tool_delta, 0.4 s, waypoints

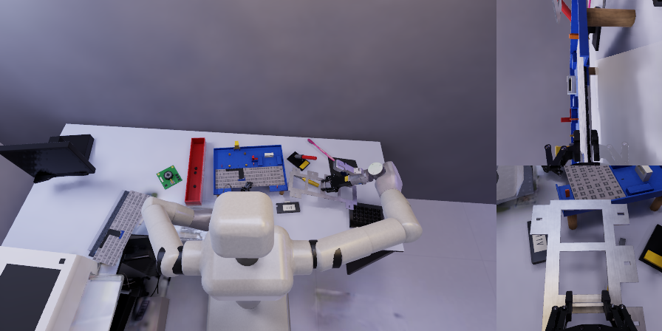R 367 1176 588, -73 68 12, 17 2 98, 38. L 6 1217 607, 51 7 86, 1 100 -8, 14. Camera 1288, 0 86 51, 100 0 0

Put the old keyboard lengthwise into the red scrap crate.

R434495488497485501462 L501491502498500499486
